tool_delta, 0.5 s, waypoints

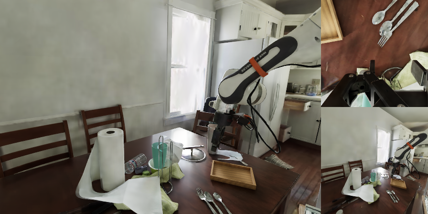R 251 342 700, -16 99 -2, -50 -10 -86, 56. Camera 584, 0 22 98, 100 -1 0

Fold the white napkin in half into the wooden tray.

R516410503502506488501
